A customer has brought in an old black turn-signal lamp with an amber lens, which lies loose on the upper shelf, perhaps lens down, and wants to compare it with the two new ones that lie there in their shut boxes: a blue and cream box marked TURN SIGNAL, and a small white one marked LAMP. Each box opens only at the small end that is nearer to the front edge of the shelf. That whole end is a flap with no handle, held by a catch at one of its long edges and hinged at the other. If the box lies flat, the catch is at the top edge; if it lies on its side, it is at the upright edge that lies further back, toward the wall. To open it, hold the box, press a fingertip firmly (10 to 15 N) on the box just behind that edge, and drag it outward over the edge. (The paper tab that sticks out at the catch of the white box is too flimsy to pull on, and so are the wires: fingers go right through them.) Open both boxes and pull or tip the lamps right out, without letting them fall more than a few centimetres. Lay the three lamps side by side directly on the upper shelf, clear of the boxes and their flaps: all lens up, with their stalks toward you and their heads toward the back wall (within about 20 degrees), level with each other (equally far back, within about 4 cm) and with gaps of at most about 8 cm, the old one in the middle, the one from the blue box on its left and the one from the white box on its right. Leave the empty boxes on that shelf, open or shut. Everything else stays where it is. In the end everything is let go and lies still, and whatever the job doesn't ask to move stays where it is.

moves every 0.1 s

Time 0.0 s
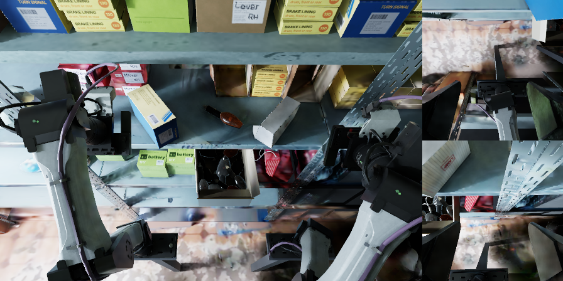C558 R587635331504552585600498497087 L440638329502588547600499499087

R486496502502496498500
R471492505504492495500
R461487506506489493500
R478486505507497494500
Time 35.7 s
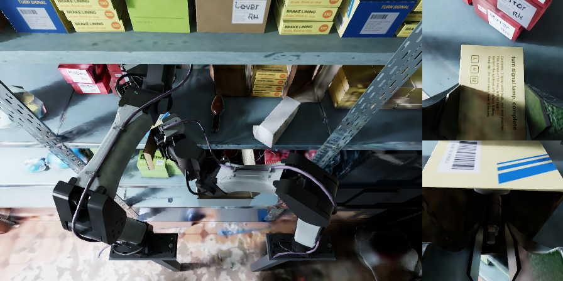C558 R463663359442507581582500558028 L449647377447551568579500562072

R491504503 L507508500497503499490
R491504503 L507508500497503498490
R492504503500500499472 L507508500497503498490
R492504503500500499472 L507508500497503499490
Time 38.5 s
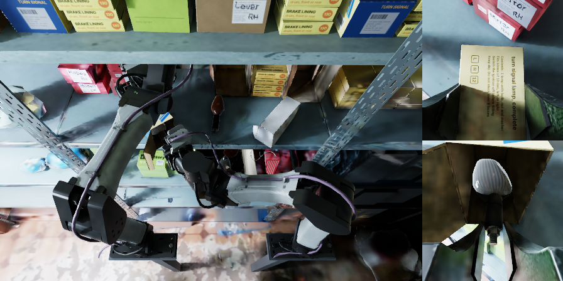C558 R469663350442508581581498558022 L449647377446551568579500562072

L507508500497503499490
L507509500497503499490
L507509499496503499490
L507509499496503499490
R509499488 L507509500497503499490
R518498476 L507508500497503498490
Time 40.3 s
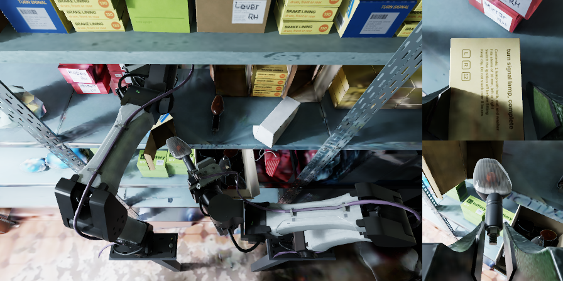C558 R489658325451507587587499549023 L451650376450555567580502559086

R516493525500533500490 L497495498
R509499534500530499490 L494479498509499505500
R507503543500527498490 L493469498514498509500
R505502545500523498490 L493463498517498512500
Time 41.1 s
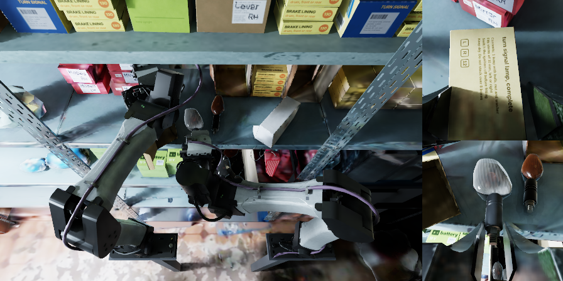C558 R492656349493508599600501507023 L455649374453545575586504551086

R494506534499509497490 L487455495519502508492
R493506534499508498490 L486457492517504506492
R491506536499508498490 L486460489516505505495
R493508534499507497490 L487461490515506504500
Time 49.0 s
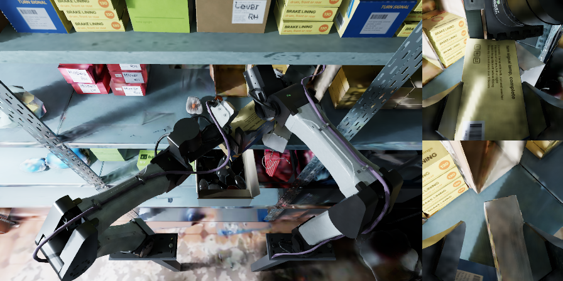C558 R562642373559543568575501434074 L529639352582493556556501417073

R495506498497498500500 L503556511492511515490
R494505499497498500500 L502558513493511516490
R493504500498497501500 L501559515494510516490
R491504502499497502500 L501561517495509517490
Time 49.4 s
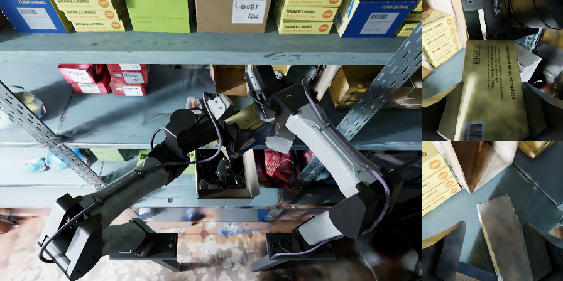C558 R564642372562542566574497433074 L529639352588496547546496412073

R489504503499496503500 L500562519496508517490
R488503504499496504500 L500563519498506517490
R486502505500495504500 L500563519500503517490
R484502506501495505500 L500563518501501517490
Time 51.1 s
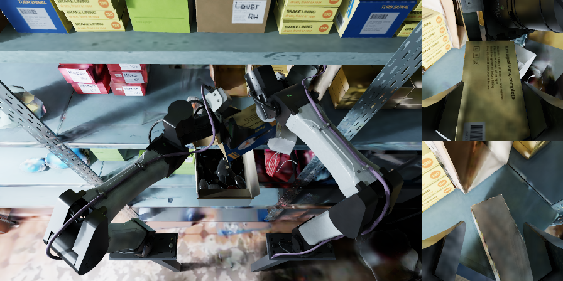C558 R566643371563542565573494432074 L529639353593498538537490408073

L501500497
L502504498
R498500501 L502504498
L501504499
L501504499
L501504499
L501504500
L500504500
L493499496500499507490
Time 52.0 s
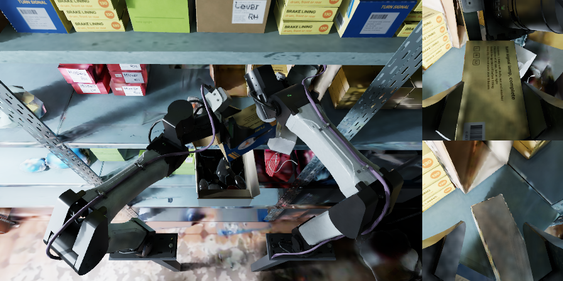C558 R566643371563543565573494432074 L529639353593498538538490408072

L486494493499499514490
L478489489499499517490
R504498501 L473483486500500517490
R507497501502503498500 L465482483500498512490
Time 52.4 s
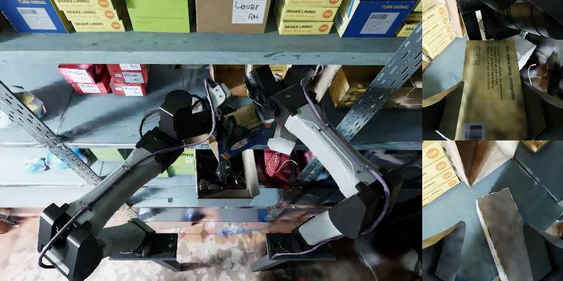C558 R563644371560545566576495435074 L524635350591512540540495409072

R508496501502503498500 L458483484500496508490
R507496501502503498500 L466489487499497504490
R506496501502503498500 L466489489499495502490
R506496501502502498500 L465487489500494501490
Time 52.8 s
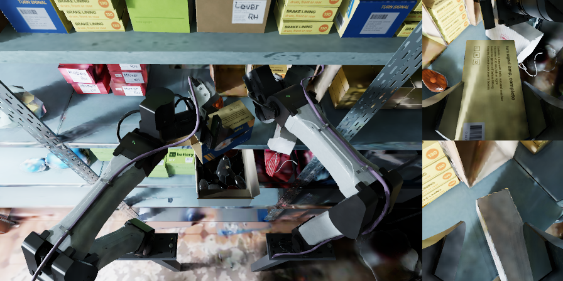C558 R563644371560545566575495434074 L512633349586518547549496413072

R505497501501502498500 L467485490501494500490
R504498501 L464485491503492499490
R502498501 L462489493502489499490
L464492495502489499490
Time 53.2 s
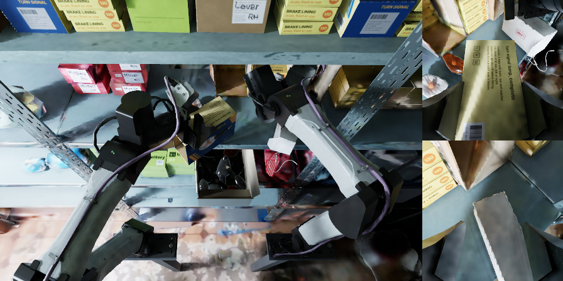C558 R565643371562543565574494433074 L499629348579517558560498420072

L463497496501487499490
L460502498499485499490
L464506499498486500490
L462506500498485499490
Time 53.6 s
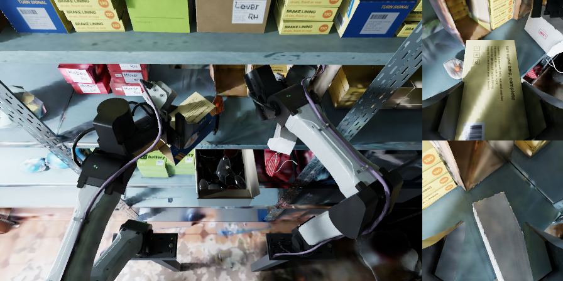C558 R565643371562543565574494433074 L487627349568516571572500431072

L461506501498484499490
L467506501498486499490
L469507504499484499490
L468508508499482499490
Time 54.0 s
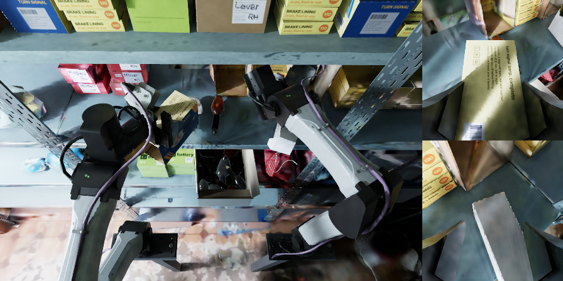C558 R565643371562543565574494433074 L476628350555517582583500445072

L467511516499478498490
L468510523500475498490
L471509527501474497490
L471504531504473497490
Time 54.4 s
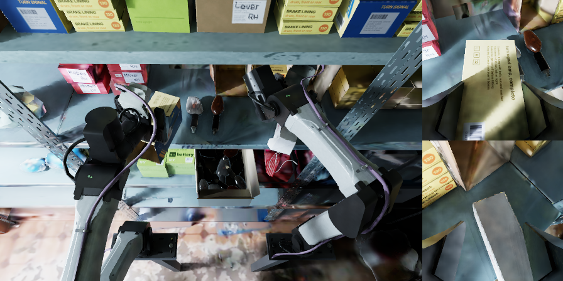C558 R565643371562543565574494433074 L467633354535520591593500464072

L472501533505473497490
L472501535506472497490
L475502534506473497490
L478501531507475497490
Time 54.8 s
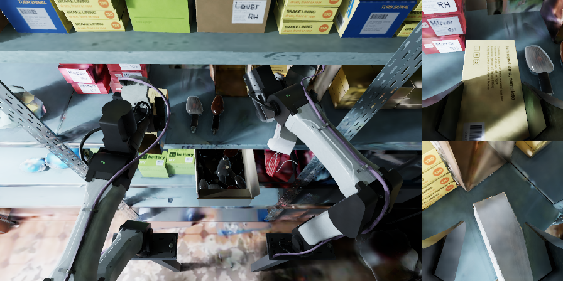C558 R565643371562543565574494433074 L459639365508523597600502492072

L483499524508481497490
L488497520509485497490
L493496517509488496490
L497498516508491496490
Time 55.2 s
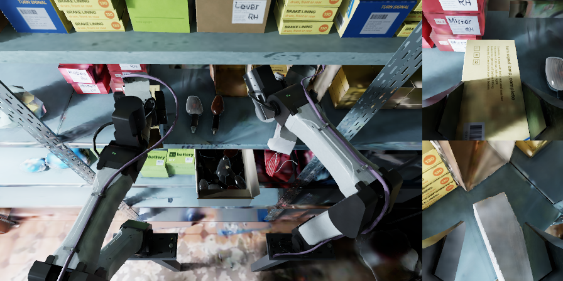C558 R565643371562543565574494433074 L456641370493521597600504506072

L499498513507493496490
L500497511507495496490
L501497510506496496490
L502499511506496496490
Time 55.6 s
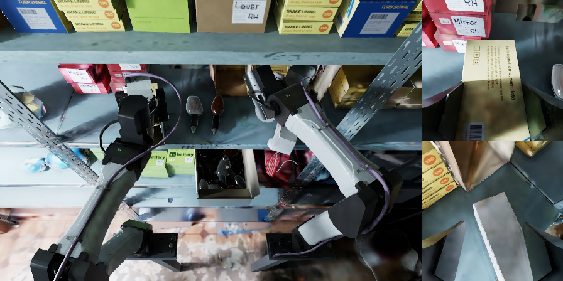C558 R565643371562543565574494433074 L454643373486520597599504514072

L503500511505497496490
L503501511505497496490
L503501508505498496490
L503500506504499496490
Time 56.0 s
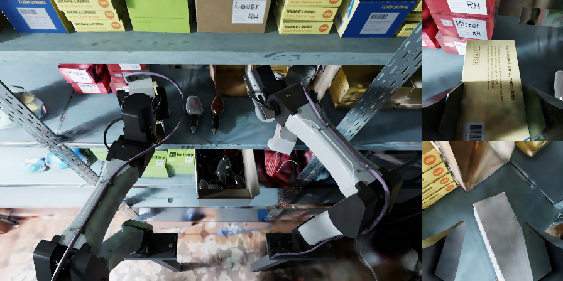C558 R565643371562543565574494433074 L454643375482518597598503517072

L504501504504500497490
L504501504503501497490
L505501504503501497490
L505501503503501497490
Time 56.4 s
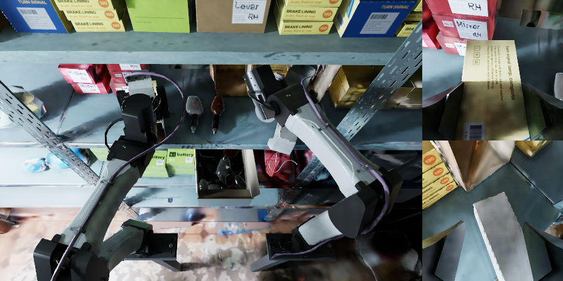C558 R565643371562543565574494433074 L454643376482517597598502518072

L504502503502501497490
L503502502
L503502501
L502503501
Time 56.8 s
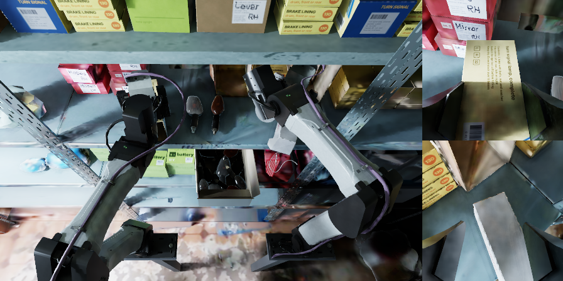C558 R565643371562543565574494433074 L455643376482515597598500518072

L502503500
L502503500
L501503500
L501503500
L501503500
L501503500
L501503500
L501503500
R502502500498492502505 L501503500499500500516
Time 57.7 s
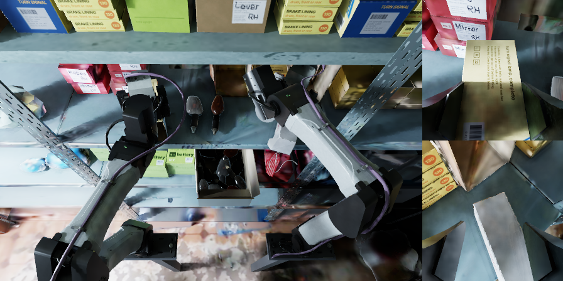C558 R565643371562544565574494433075 L455643376482515597598499518073

R503503501496485505505 L501503500499500500516
R503503501496479508505 L500502499499500501512
R500498503498474510500 L499502498
R494500506498472511500 L499494497
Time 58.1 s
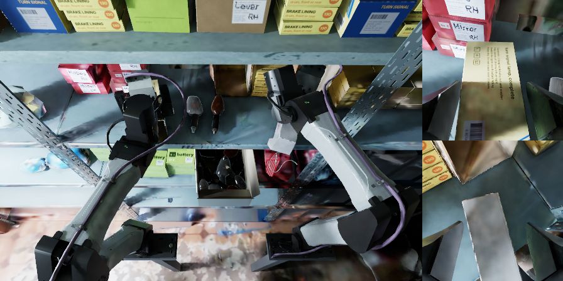C558 R569645369549552569584493446080 L455643377482515597598498518086

R491505508497471511500 L499486496
R487516511494476510500 L499478495
R486524511492481510500 L499470495
R485526510492486509500 L505467483503503502500
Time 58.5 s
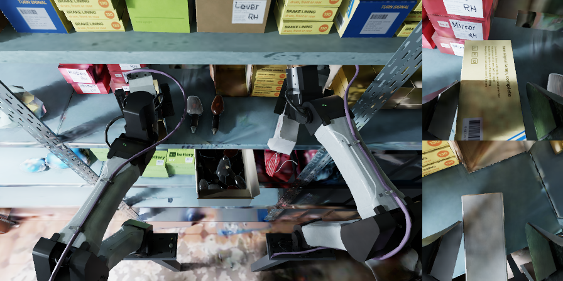C558 R570649370532562571592496462080 L456641376483518597599500517086

R487528510492490508500 L511470471505506502500
R488528509492492507500 L515475460505509502500
R490521506494494505500 L509479466505506502500
R492514504497495504500 L510488468503507503495
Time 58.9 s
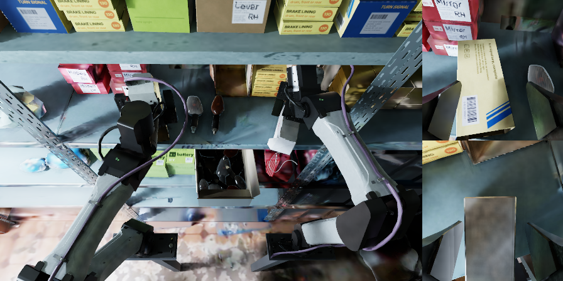C558 R569656372525570567594498467080 L462634366493513599600497507086

R493508502499496503500 L515495468501509504495
R494505502500497503500 L520497463501512505500
R495505502501498502500 L512492471503509504500
R495505502501498502460 L512492473503509504489
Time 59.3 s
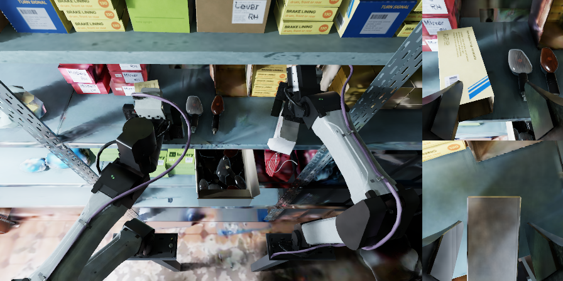C558 R568656372523571567595499469080 L469635357506513599600498494082

R496504502501498502460 L517496474502511504489
R497500503502499502460 L522499472501513504494
R498499503502499501460 L522497470502513503489
R498499503502500501460 L522497470502513502490
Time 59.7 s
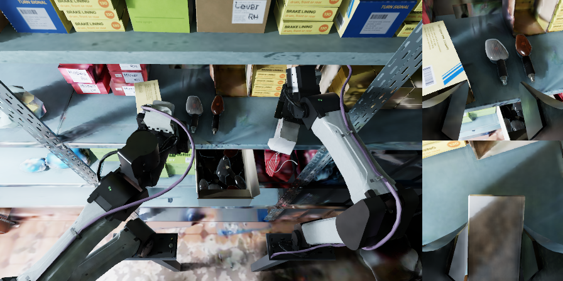C558 R568657372522571566595499470056 L480636347525513596597499475064

R498499502502500501460 L521497473502512502494
R499499502 L521499476502513502489
R499499501 L523499477503514501490
L519500482503512501494
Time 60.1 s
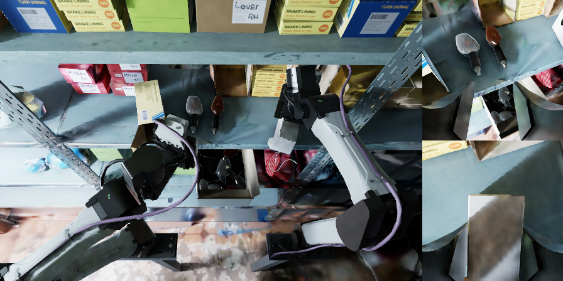C558 R568657373522571567595499470056 L489637339540514591592500460051

R499497502500505501490 L524500488503514500489
R499494503500509500490 L528499494504517499489
R498494503500510501490 L525495497505515498494
R499494503500513500490 L530496504505517498489
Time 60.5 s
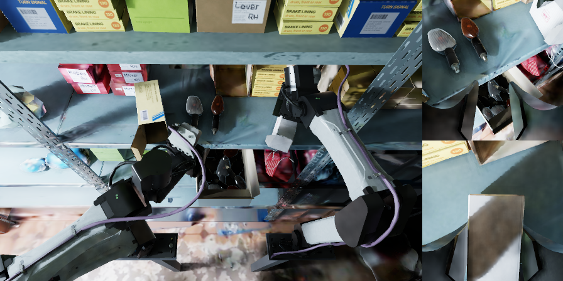C558 R567657374524570567594501465056 L498644336554518582583500445039

R501495501499516499490 L534495511506519497490
R502495499499515499490 L531493514507518496494
R503495499499515498490 L532493518507519496489
R505495497498516498490 L533489521509520494490
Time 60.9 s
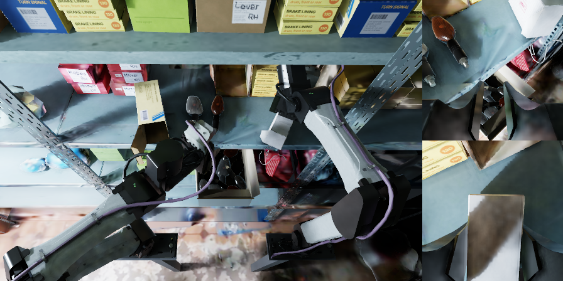C558 R566657376529570565590503457056 L506650339565522573575499434027

R505495497498517498490 L534487526510521494494
R505496497498517497490 L535490527510521494489
R505496496498517497490 L535488526511522494489
R505496495498516497490 L532482525512521493494
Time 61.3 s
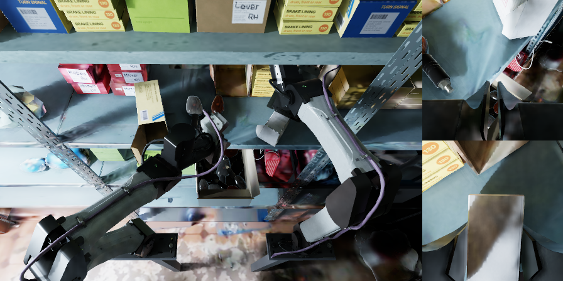C558 R565657378538571560583503444056 L517660348578526558561494421010

R506496494498513497490 L525473520514517492500
R506497493498510496490 L522466520515515492490
R507499492497508496490 L520461520516513491490
R506499492497507495490 L518463522515511492500
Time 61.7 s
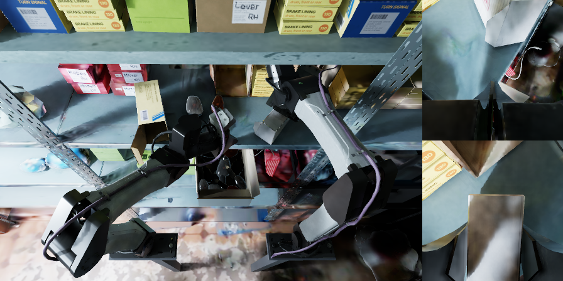C558 R565657378541570558578505438056 L524663352586523546549492413000

R506500492496506495490 L514468520513509494500
R506501492496505495490 L511470518513507494500
R506501492496505495490 L509470517513506495500
R506502492496504495490 L507471517512505495500
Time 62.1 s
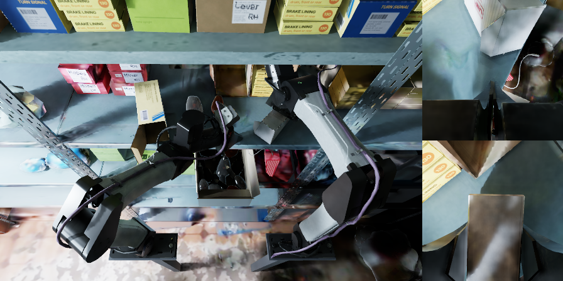C558 R565657378542570557577505437056 L528664354589521541543492410000

R506502492495504495490 L506471517512504495500
R506503492495504495490 L506472518512504495500
R506503492495505495490 L506473517512504496500
R506503492495504495490 L503473516511503496500
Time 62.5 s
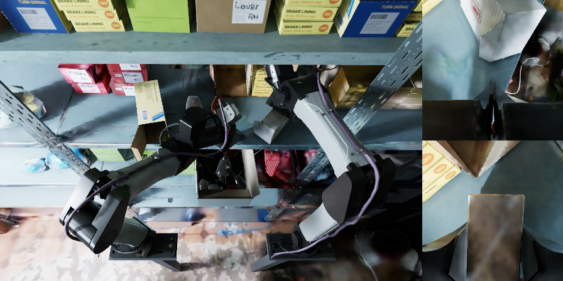C558 R565657378543570557577505436056 L530664356591520537539492408000

R506503492495504495490 L501471514512502496500
R506503492495504495490 L499471513511501496500
R506503492495503496490 L500472513511500496500
R506503492496502496490 L499472513511500497500
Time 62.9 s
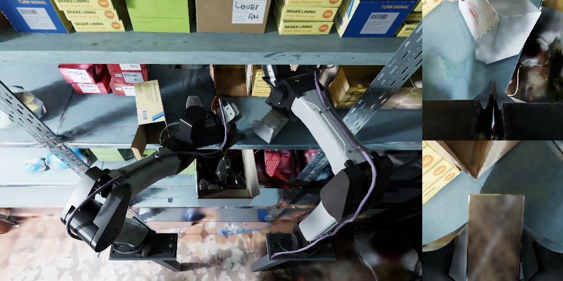C558 R565657379545570556575504434056 L530663356591519536538492408000

R506502492496501497490 L499473514511500497500
R505502492496501497490 L499477511509500497500
R504502493496500498490 L500486506506500498500
R503502495497500498490 L500495502
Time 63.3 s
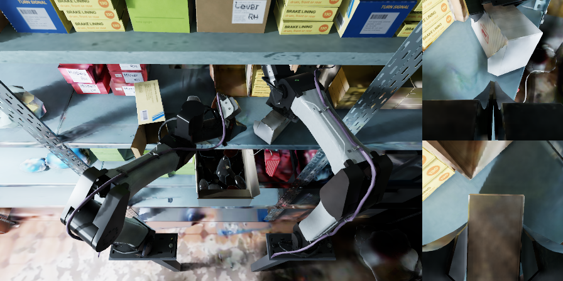C558 R566657377547570554574502433056 L530657360592513537538499407000

R502502496
R501502497
R501502498
R501502498
R500501498
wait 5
R500504499 L510507508499505500500
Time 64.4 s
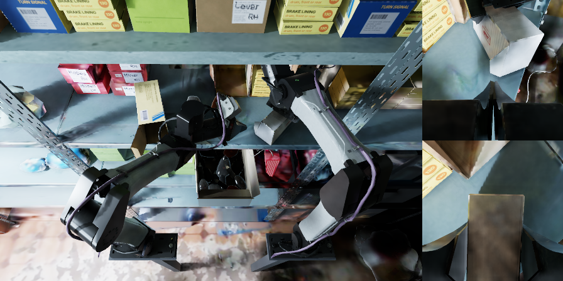C558 R567657377548570553574501433056 L531657360592512537537500407000

R500506499 L520514516499511500500
R500506499 L528517514499512500500
R500506499 L530515504500512500500
R500506499 L529504488502509499500
